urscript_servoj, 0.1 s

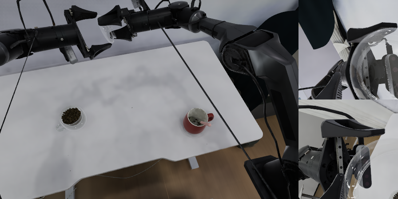R joints 15 146 -124 88 62 -42, 519 49 344, 17 97 -16, 42 -22 -88, 90. L joints -3 125 -93 -89 60 -37, 509 76 349, 35 -90 -26, 88 22 42, 99. Camera 26 41 704, 49 -13 -86, -25 -97 0
servoj([0.2670, 2.5483, -2.1600, 1.5392, 1.0784, -0.7268]) # right
rq_move(25) # right
servoj([-0.0531, 2.1883, -1.6169, -1.5447, 1.0442, -0.6440]) # left
rq_move(2) # left

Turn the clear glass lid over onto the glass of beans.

rq_move(129) # right
servoj([-0.0669, 2.2074, -1.6448, -1.5545, 1.0274, -0.6565]) # left
rq_move(0) # left
